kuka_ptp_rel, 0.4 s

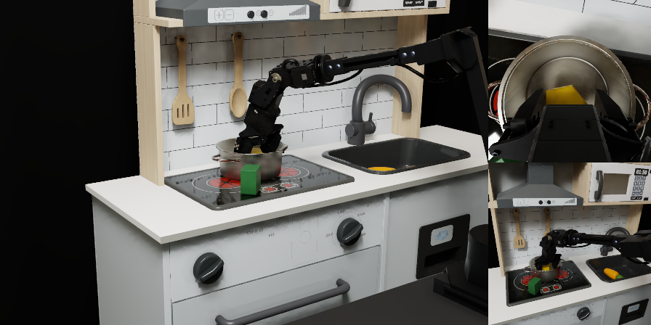R joints 25 18 -5 -8 54 20, 400 161 37, 41 6 -91, 15 -99 0, 55. Camera -551 849 355, 79 -55 -27, -58 -82 0

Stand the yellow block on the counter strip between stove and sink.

PTP_REL {A1 0.47, A2 -1.01, A3 -6.00, A4 0.37, A5 7.07, A6 -0.59}
GRIP(56.0)
